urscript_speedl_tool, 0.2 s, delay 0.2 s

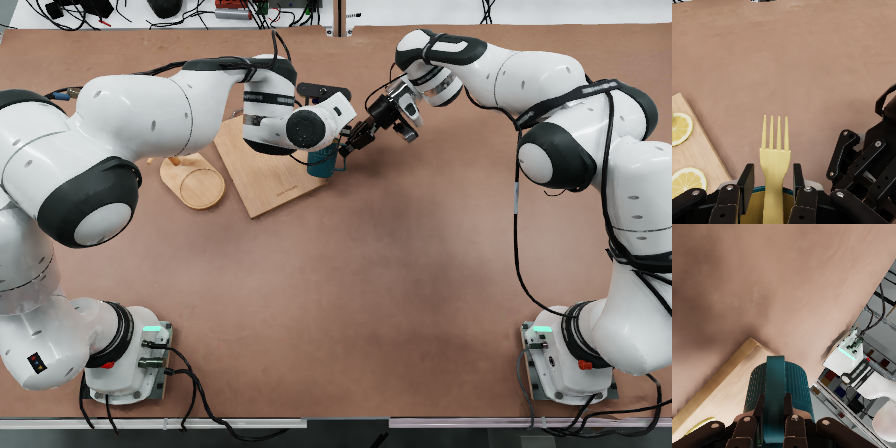R 14 940 563, -72 43 -54, 13 -68 -72, 18. L -29 902 612, 10 82 57, 99 0 -17, 36. Camera 1041, -1 94 35, 100 1 0

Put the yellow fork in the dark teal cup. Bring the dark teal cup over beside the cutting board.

speedl(in_tool([0.000, -0.002, 0.000, 0.00, 0.00, 0.00]), a=5) # right
rq_move(255) # right
speedl(in_tool([0.018, -0.123, 0.037, 0.19, -0.28, -0.61]), a=5) # left
rq_move(37) # left
